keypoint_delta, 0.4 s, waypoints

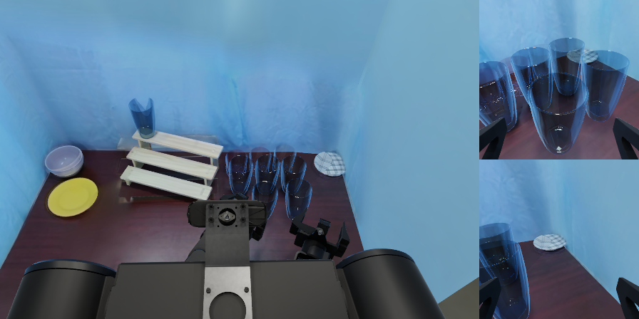R 245 758 451, 42 5 91, 91 0 -42, 99. L 56 766 499, 57 22 79, 81 1 -58, 93. Camera 908, 2 75 66, 100 -2 0

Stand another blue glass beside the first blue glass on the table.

R500500500496500502504500498 L498502497504504497496506501
